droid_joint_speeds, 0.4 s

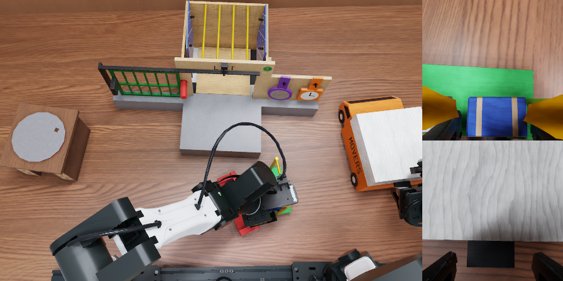R joints -62 70 40 -45 -31 -66, 183 -413 95, 55 4 -84, 12 -99 4, 60. L joints -60 100 46 0 11 16, 173 -110 38, 11 -60 -79, -98 -19 0, 51. Camera 32 31 893, 33 0 -94, -2 -100 0

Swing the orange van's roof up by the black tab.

[0.03, 0.02, -0.03, 0.08, 0.01, 0.03, 0.36, 0.06, -0.45, -0.09, -0.35, 0.02, 0.03, 0.47]
